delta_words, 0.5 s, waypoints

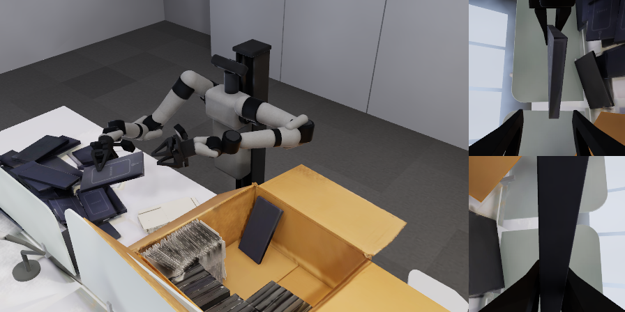R -456 981 1348, 2 28 -96, -23 -93 -28, 16. L -255 919 1332, -95 30 -8, 27 93 27, 44. Base. Camera 1263, 0 56 83, 100 0 0

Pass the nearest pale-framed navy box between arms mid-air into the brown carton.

R right 4 up 6 near 7 close 5 L left 30 down 9 near 1 open 1 B500500500
